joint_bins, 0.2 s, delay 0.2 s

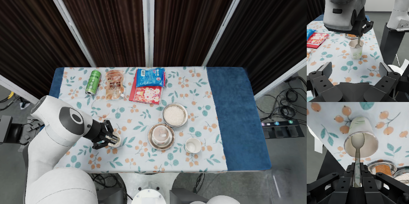R joints 99 39 -50 -105 15 99 -78, 319 131 127, -17 -53 -83, 96 -28 -1, 9. L joints 26 12 21 -135 -41 87 115, 322 368 179, 2 -91 -42, -100 -2 0, 85. Camera 185 -35 882, 39 -1 -92, 1 -100 2

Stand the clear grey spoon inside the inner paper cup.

128 129 129 129 128 128 128 119 128 128 128 128 128 128 128 254
